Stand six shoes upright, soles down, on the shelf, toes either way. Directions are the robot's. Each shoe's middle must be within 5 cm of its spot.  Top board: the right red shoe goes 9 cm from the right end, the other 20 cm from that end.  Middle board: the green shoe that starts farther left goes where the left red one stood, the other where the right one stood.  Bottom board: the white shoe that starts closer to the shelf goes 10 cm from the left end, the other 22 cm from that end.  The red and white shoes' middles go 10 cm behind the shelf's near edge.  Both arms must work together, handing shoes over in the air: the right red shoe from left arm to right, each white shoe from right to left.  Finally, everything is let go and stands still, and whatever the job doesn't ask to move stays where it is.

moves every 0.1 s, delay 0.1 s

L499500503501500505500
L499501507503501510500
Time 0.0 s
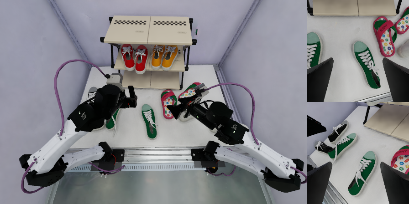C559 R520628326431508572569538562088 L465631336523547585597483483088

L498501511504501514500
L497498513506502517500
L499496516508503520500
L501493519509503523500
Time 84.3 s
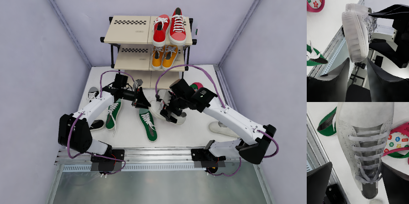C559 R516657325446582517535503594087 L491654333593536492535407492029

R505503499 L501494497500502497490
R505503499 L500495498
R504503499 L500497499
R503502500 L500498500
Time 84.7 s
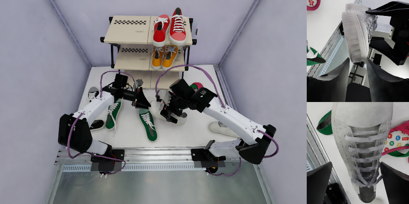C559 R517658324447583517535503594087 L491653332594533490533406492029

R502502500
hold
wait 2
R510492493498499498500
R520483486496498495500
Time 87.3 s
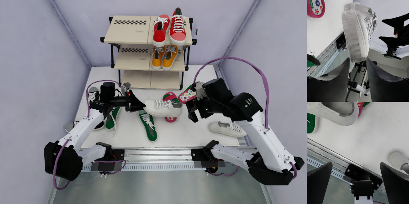C559 R551644318473584547591506541087 L483650330592531524531405503029

R523512509500532501500 L479511521500471503490
R524512509500532501500 L479511522501471503490
R524513509500532501500 L478511522501470503490
R525513508500532501500 L477510523501470503490
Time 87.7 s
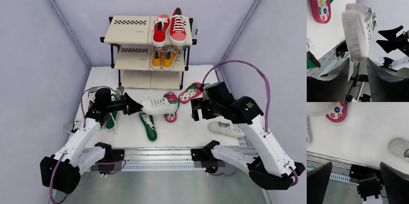C559 R557647318485585551598507518087 L480651330587532538531405510029

R526514507500532500500 L476509524502469503490
R526514507500531500500 L475509525502469503490
R526514506500531499500 L474509524502469503490
R526514505500531499500 L474510523502469502490
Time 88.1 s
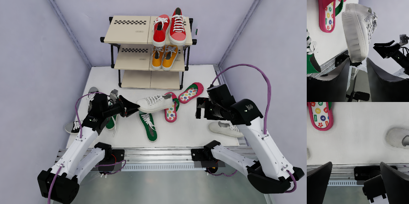C559 R564651319499585552599508490087 L475652331578533554529406515029

R526514504500531499500 L473511522501469502490
R527515503499531499500 L472511521501469502490
R528515503499532499500 L471510522501468502490
R528515502499532498500 L469509523502468502490
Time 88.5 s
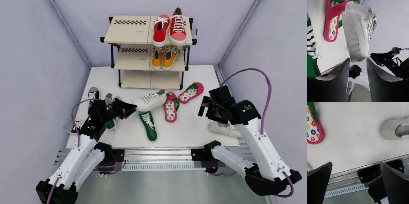C559 R571655319512586550593508463087 L471653332566533568526406520029

R528515501499531498500 L468508523503467502490
R528516500498531498500 L466507523503467502490
R529516499498531498500 L465505523504466502490
R529516499498531498500 L464504523504466501490
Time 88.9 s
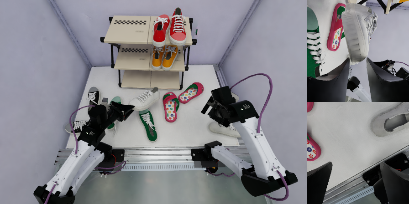C559 R578659319527586543576509436087 L466656333551534579523406526029

R528516499497531497500 L463503523505465501490
R528516498497531497500 L462502522506465500490
R528517498496531497500 L460500521506465500490
R528517496497531497500 L459498521507464499490
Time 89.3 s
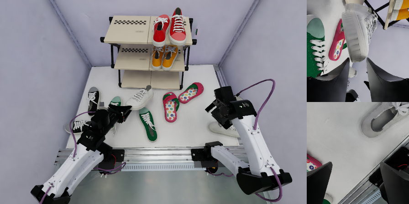C559 R584663319536587535558508419087 L462657333538534586519406529029

R528517496497530497500 L458496521507464499490
R528517496497530497500 L461496520508465499490
R529517497497529497500 L463497519507466499490
R529519497496529497500 L465498519507468499490
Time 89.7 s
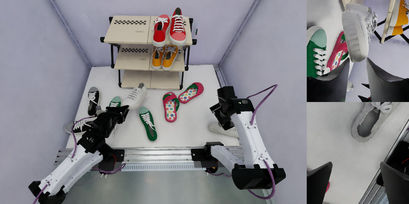C559 R591668317544588519529506405087 L458658335520533592513406531029

R529520497497528496500 L467498519507470499490
R529522498497525496500 L469500521507472500490
R527521498497522496500 L471500520507475501490
R524519498497518496500 L474497519508477500490
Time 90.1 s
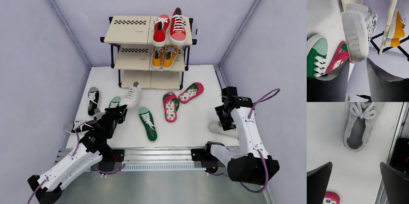C559 R598674316547588505505503400087 L455661337509534594510406533029

R519514499498513496500 L476491517509480499490
R516512498498509496500 L477489517510481499490
R514511497498507496500 L478490517510482499490
R514512496497506496500 L478492517509482500490
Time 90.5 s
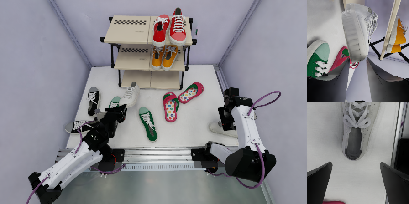C559 R601677316547588500495503400087 L454662338505534594508406533029

R513512496496505497500 L479493516508482500490
R513511496496505497500 L478493516508482500490
R513511496496505497500 L477492516508482500490
R512511495496504497500 L476491516509482500490
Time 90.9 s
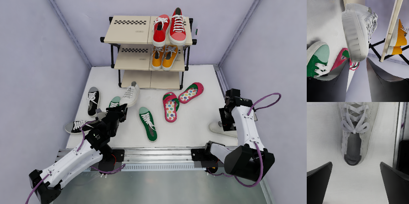C559 R603680316547588498491503400087 L455663340504535594508406534029

R510509495496503497500 L476491515509482500490
R508506496496502497500 L475490513509482500490
R507504496496501497500 L476490512509483500490
R506504496496501497500 L476490511509483500490
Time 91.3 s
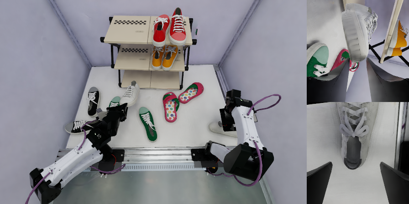C559 R604681316547588498489503401087 L454663341502534594507406534029

R506504495496501497500 L476491511508484501490
R506504495495501497500 L477490510508484501490
R505504495496501498500 L479489509507486501490
R504502497497501498500 L482489507507488501490
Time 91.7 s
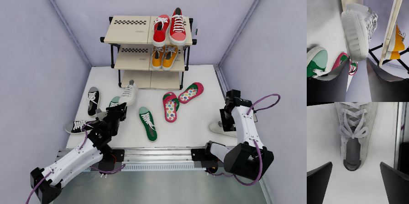C559 R605681315548587496489501401087 L453663342498532595505405532029

R503501497 L485491505505490501490
L487495503503492501490
L490498501501495502490
L494500500500497502490
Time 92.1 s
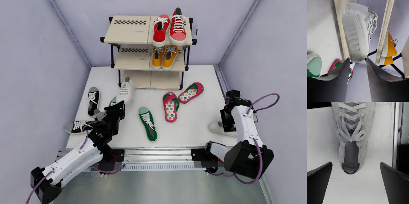C559 R606682314550587494488500401087 L450661344491527596502404527029

L497502499
L500503499
L501502499
L502503499
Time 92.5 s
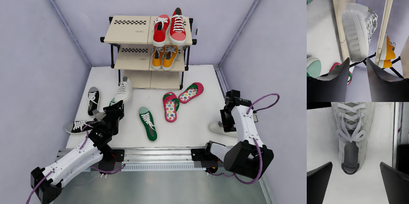C559 R606682314550586494488500401087 L448661344488526596502404527029

L502502499
L502502499
L502502499
L502502499
L502501499
L502500499
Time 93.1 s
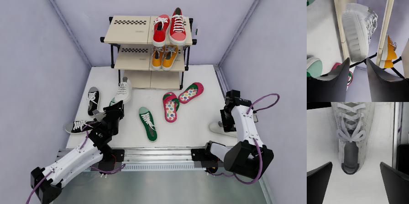C559 R606682314550586494488500401087 L448661344487527595503404528029

hold
hold
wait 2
R508508506502500500500 L505496506502502498490
R517516511503500499500 L508493511504504497490
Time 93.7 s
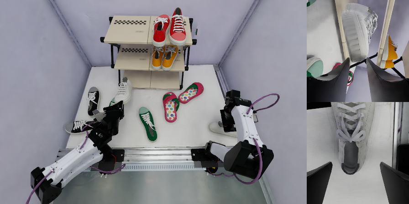C559 R606682314550586494488500401087 L448661344488528595503404528029

R522524510503500500500 L509496518506505497490
R523528509502499500500 L508499524507505497490
R520530508 L508504530510506496490
R519530508503497500500 L511506534512507496490
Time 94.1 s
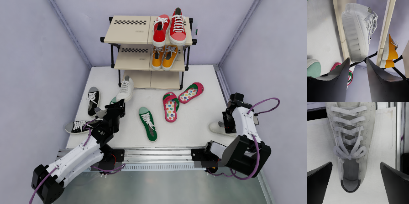C559 R612689313550586491484499401087 L449663348490527596504404527029

R515525509503497500500 L511507537513507495490
R513520510503497500500 L511503538514507495490
R509512512504497500500 L509493529514506495490
R507511509503497501500 L508494530513506496490
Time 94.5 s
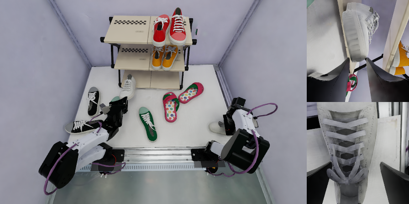C559 R616697313550586491484499401087 L451673360493526596505404526029

R505511505502498502500 L507495532512505497490
R504511504 L506493528511504497490
R503510504 L505494532510503498490
R503510504 L505495535509503498490
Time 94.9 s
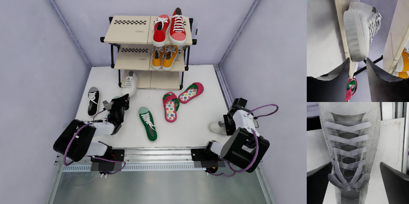C559 R617698313549587493486499401087 L452678368495522598504402522029

R503510504 L504493531508502498490
R503510504 L504494533508502498490
R503510504 L503496534508502499490
R503510504 L503498541508502499490
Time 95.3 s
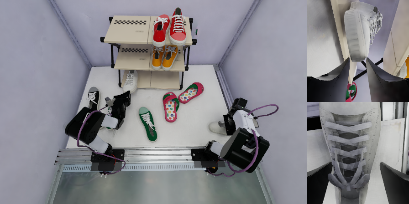C559 R617698313549587493487499401087 L453681377495519598503402519029

R503510504 L503499541508502499490
R503510504 L502496528506502500490
R503510504 L502495523506502500490
R503510504 L501495520506502500490
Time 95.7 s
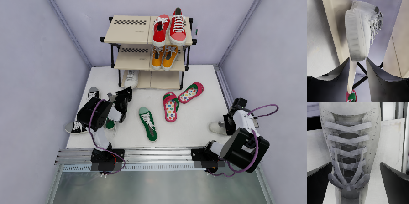C559 R617698313549587493487499401087 L453684388495516599503401516029

R503510504 L501495521506502499490
R503510504 L501494517505502499490
R503510504 L501493514505501499490
R503510504 L501493512505501500490
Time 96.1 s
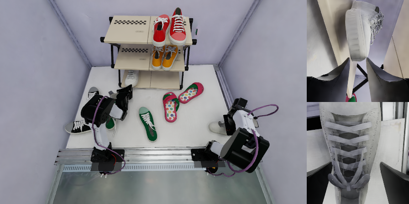C559 R617698313549587493487499401087 L454685393495514599503401514029

R503510504 L501493513505501500490
R503510504 L500493513505502500490
R503510504 L499493512505501500490
R503510504 L499493512504501499490
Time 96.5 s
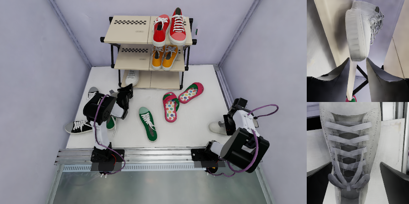C559 R617698313549587493487499401087 L454686396495513599503401513029

R503510504501501500460 L499492509504501499532
R503510504501501500460 L499491507504501500532
R502510500499501500460 L498491505504501500530
R502509499499501500460 L498495503
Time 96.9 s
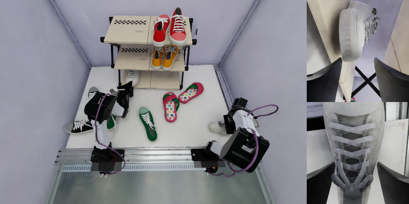C559 R617698314549587495487501401076 L454685398495510599502401510060

R502509499499501500460 L498497503
R502509499 L498498503
R502509499 L498498502
R502509499
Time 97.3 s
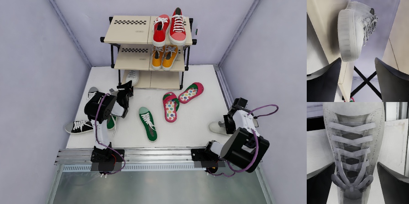C559 R617698314549587495487501401076 L454684398496509600502400509060

R502509499
R502509499
R502509499
R502509499
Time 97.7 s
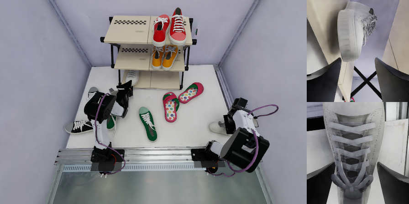C559 R617698314549587495487501401076 L454684398496508600503400508060

R502509499
R502509499
R502509499
R502509499
R502509499
R502509499
R502509499
R502509499
R499496492495502502490 L499509491491500501500
R496483485491502503490 L498517481483499502500
R496482484491502503490 L497518480483499502500
R498469489493501502490 L498508473483500501500
R504457501499500499490 L498503468483500501500
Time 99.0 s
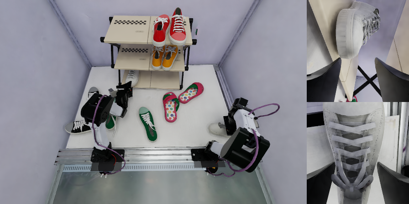C559 R615697310545589487486493401076 L453682396496514599504401515060

R507456507502500497490 L499513468481500502500
R504455511504495496490 L500511467482502502528
R497457509503490497490 L504514468482504502528
R488458510503484497490 L507517465481508502520
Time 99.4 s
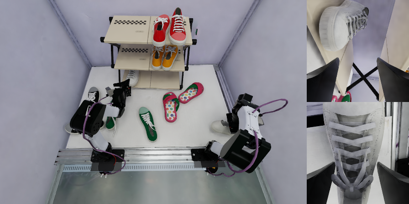C559 R616687312545588489488494401076 L452675391496519598504402520086

R483457515505479497490 L510513465482511502500
R478463517507475497490 L512512466483514502500
R476467517507473498490 L512514467483516503500
R475473517506472498490 L513514468484517503500
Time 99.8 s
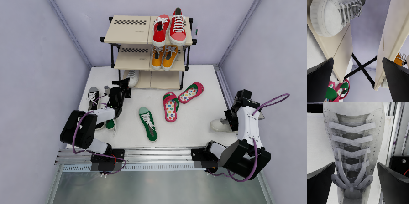C559 R610678314548588502509497400076 L456667385508523597505403523087

R474475518506472499490 L510512470486518504500
R474477519507472499490 L510510472488518504500
R474477519508472499490 L511506474490519504500
R473478520508472499490 L512505476491519504500
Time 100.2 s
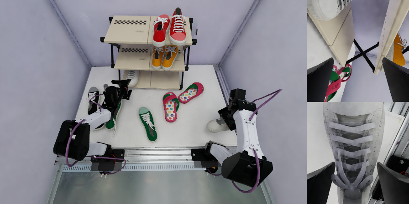C559 R603676317546588514532498405076 L458664379521527594509404525087

R472479520508472499490 L513503478492519503500
R471481520508472499490 L513504478492519503500
R471481519508472499490 L513506477493520503500
R471481519509472500490 L513506477493520503500
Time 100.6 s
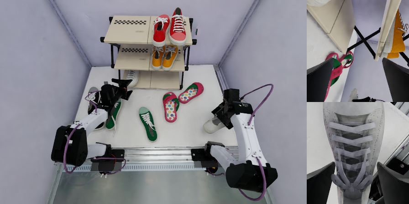C559 R595674320540587528556500417076 L460660375536528589514404524087

R470481520509471500490 L512506476493520502500
R470481521509471500490 L513505477493519502500
R468481522510471501490 L513504476494519502500
R468481523511471501490 L512505476494519502500
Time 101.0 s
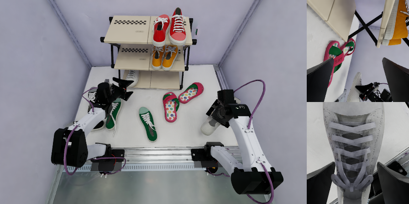C559 R588672321531587538576501435076 L463657371550529582519404522087

R467480523512471502490 L511505476494520502500
R466479522512470502490 L511505476494520502500
R465480521512470503490 L512505475494520501500
R464480520512470503490 L512507475493520501500
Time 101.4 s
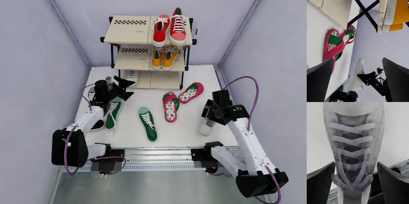C559 R579671323518587547592502461076 L466654367564528572524404516087

R464479519512470504490 L511510475493519501500
R463479518512470504490 L511511476492519501500
R463479517512469504490 L511512476492519501500
R462478517513469505490 L511513476491519501500
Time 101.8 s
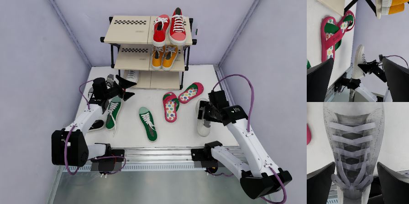C559 R572671324506586550599503483076 L468651363573527562526404511087

R461477516513469505490 L510512476491519501500
R460477516513469506490 L510511476491519501500
R459476515513469506490 L509511475491519501500
R458476515513468507490 L509511475491519501500
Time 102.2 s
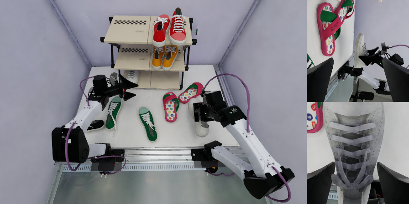C559 R563670324489585551599504514076 L472650359583528548529404505087

R458475515513468507490 L509511474491520500500
R457475515513468508490 L510510473490520500500
R456474514512468508490 L511510472490520500500
R455472514513468508490 L512509470490520500500
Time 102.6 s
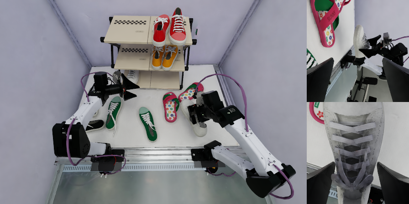C559 R556670324476585547592504539076 L473649356589528535530405500087

R454470514513467509490 L513508469490520500500
R453468514514468510490 L513508469490520499500
R453467514514468511490 L514507468490520499500
R453467513513468511490 L515506468490520499500
